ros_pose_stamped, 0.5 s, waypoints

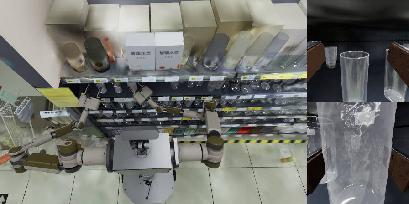R 588 93 86, 69 70 17, 71 -71 0, 69. L 528 363 162, 92 -30 25, -31 -95 -1, 84. Camera -161 -48 1230, 46 -2 -89, -4 -100 0
right_pose: {position: {x: 0.5876, y: 0.0929, z: 0.0858}, orientation: {x: -0.595, y: -0.249, z: -0.706, w: 0.292}}
right_gripper: {position: 0.0694}
left_pose: {position: {x: 0.5277, y: 0.3631, z: 0.1621}, orientation: {x: 0.605, y: -0.098, z: 0.780, w: 0.122}}
left_gripper: {position: 0.0840}

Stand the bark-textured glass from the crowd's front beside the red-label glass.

right_pose: {position: {x: 0.5907, y: 0.0989, z: 0.0736}, orientation: {x: -0.595, y: -0.249, z: -0.706, w: 0.293}}
right_gripper: {position: 0.0286}
left_pose: {position: {x: 0.5294, y: 0.3639, z: 0.1606}, orientation: {x: 0.608, y: -0.097, z: 0.779, w: 0.121}}
